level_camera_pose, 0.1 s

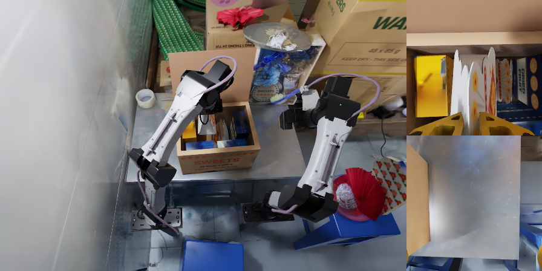R 333 633 415, -3 89 46, 100 0 6, 94. L 6 612 461, 1 88 47, 100 -4 6, 7. Camera 927, -1 87 49, 100 1 0
R583658354497589546600500506094 L501653365501588547600496506007

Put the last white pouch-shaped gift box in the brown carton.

L503659366497590543600499507003
